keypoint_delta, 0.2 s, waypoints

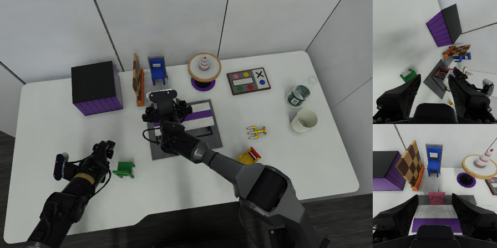R -70 732 358, -16 65 74, 98 1 20, 76. L -230 691 178, 11 70 71, 38 -69 62, 65. Camera 860, 0 93 37, 100 0 0

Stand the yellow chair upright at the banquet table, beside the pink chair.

R524489495498499503508502500 L528510519534483498502491518
